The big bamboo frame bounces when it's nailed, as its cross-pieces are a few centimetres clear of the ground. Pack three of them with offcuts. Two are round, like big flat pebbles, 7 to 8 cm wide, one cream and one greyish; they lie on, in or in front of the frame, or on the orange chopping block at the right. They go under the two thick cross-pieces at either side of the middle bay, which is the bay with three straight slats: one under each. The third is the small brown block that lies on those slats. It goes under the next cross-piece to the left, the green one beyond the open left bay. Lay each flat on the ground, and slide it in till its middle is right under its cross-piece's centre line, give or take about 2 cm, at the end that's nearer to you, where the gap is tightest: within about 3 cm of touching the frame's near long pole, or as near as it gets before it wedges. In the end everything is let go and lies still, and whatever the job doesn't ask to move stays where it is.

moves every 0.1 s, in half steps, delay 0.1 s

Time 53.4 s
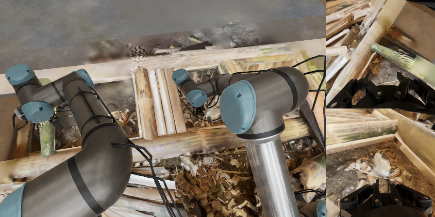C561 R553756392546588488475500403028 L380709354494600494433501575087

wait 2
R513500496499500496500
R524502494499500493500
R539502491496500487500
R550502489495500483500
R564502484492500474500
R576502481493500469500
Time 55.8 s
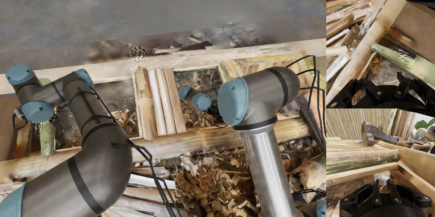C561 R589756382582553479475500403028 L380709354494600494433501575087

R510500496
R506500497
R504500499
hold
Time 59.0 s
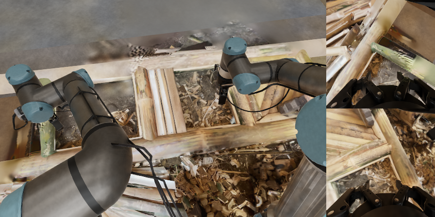C561 R566710387508600498475500403087 L380709354494600494433501575087

hold
hold
hold
hold
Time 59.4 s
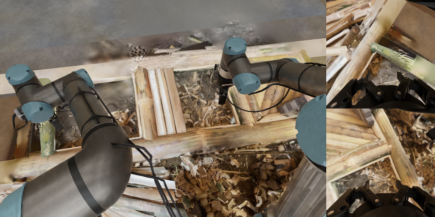C561 R566709387508600498475500403087 L380709354494600494433501575087

hold
hold
hold
hold
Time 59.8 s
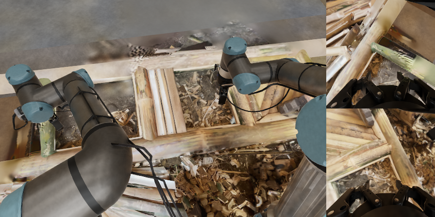C561 R566709387508600498475500403087 L380709354494600494433501575087

hold
hold
hold
hold
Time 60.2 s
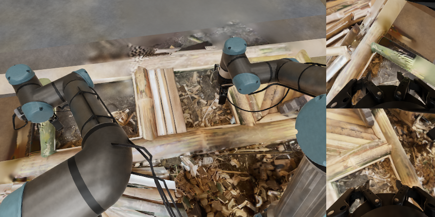C561 R566709387508600498475500403087 L380709354494600494433501575087

done
